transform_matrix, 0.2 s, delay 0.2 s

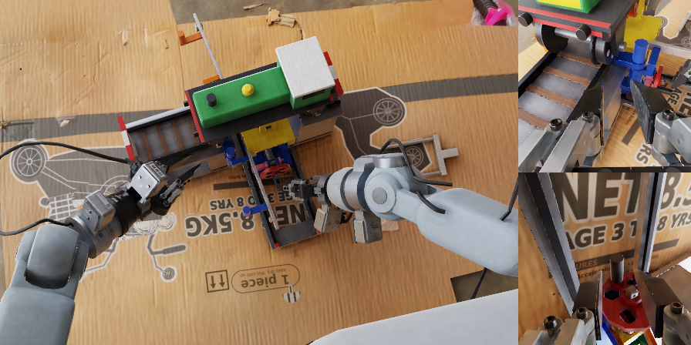R 390 -55 40, 36 49 -79, -9 86 49, 29. L 433 113 188, 48 -75 -46, -85 -52 -4, 23. Camera 110 65 1206, 26 -6 -96, -22 -98 0
right matrix: -0.928 -0.093 0.360 0.390 0.105 0.864 0.492 -0.055 -0.357 0.495 -0.793 0.040; gripper: 0.029
left matrix: 0.210 -0.854 0.477 0.433 -0.406 -0.520 -0.752 0.113 0.889 -0.036 -0.456 0.188; gripper: 0.023

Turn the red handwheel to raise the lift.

right matrix: -0.929 -0.095 0.359 0.395 0.101 0.865 0.491 -0.048 -0.357 0.492 -0.794 0.029; gripper: 0.030
left matrix: 0.209 -0.854 0.477 0.433 -0.406 -0.520 -0.752 0.113 0.890 -0.037 -0.455 0.187; gripper: 0.022
